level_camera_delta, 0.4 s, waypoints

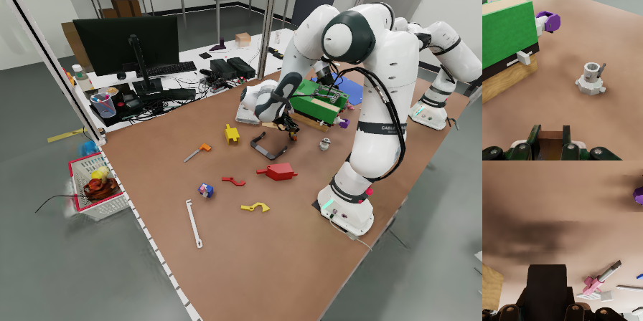R 682 702 1216, 52 64 -56, 73 1 68, 36. L 332 667 858, 84 54 9, 10 1 -99, 24. Camera 752, 5 74 67, 100 -7 0

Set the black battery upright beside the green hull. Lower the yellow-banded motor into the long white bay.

R501500503501500499464 L501499502499502497476
